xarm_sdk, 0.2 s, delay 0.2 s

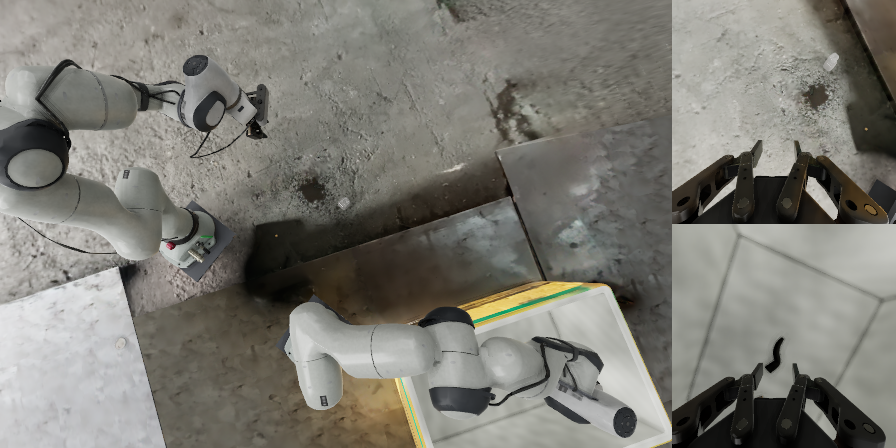R 330 -967 181, 2 -1 -100, -23 -97 0, 51. L 450 291 277, 15 -21 -97, -82 -58 0, 54. Camera 199 -219 1274, 13 9 -99, 60 -80 0
right.set_servo_cartesian([329.6, -966.8, 181.4, 179.8, -1.1, -13.0])
right.set_gripper_position(489)
left.set_servo_cartesian([450.3, 291.1, 276.5, -180.0, -15.0, -54.9])
left.set_gripper_position(524)

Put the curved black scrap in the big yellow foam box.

right.set_servo_cartesian([320.0, -951.2, 330.7, 180.7, 0.2, -13.8])
right.set_gripper_position(488)
left.set_servo_cartesian([450.2, 290.9, 276.5, -179.9, -15.0, -54.9])
left.set_gripper_position(521)
